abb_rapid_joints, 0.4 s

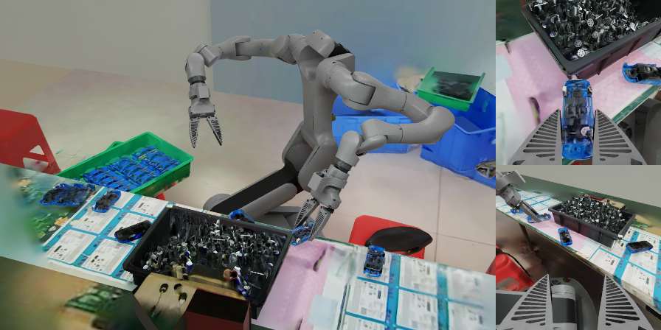R joints -49 -70 -31 -127 46 -40 54, 433 -30 169, 9 77 -63, 100 -7 6, 93. L joints 156 19 -66 -161 -98 59 37, 236 432 52, 56 18 -81, 29 -96 0, 59. Camera 837 1549 1178, -28 -78 -56, -94 34 0
T_ROB_R: MoveAbsJ [-49.5,-70.4,-30.8,-127.4,46.2,-39.8,54.0], vmax, fine, tool0;
T_ROB_R: g_MoveTo 92.8;
T_ROB_L: MoveAbsJ [156.4,19.0,-65.9,-160.8,-97.5,59.4,37.3], vmax, fine, tool0;
T_ROB_L: g_MoveTo 59.4;

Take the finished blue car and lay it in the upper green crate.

T_ROB_R: MoveAbsJ [-44.2,-58.7,-38.1,-139.9,34.2,-49.1,50.7], vmax, fine, tool0;
T_ROB_R: g_MoveTo 94.1;
T_ROB_L: MoveAbsJ [158.6,20.3,-75.3,-168.0,-96.2,64.0,24.2], vmax, fine, tool0;
T_ROB_L: g_MoveTo 48.5;
